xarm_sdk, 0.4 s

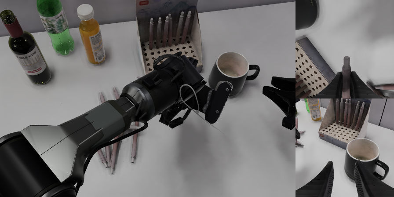R 306 -267 170, 74 57 -36, 61 -79 0, 25. L 342 -78 116, 38 -15 -91, -74 54 -40, 9. Camera 13 38 697, 49 -7 -87, -13 -99 0
right.set_servo_cartesian([305.7, -266.5, 170.3, -179.3, -69.2, 37.1])
right.set_gripper_position(216)
left.set_servo_cartesian([341.6, -78.0, 116.2, -156.5, 5.3, -123.8])
left.set_gripper_position(76)

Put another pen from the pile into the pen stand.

right.set_servo_cartesian([305.8, -266.6, 170.4, -179.2, -69.2, 37.1])
right.set_gripper_position(212)
left.set_servo_cartesian([401.2, -97.2, 148.8, -144.3, -32.7, -102.3])
left.set_gripper_position(0)
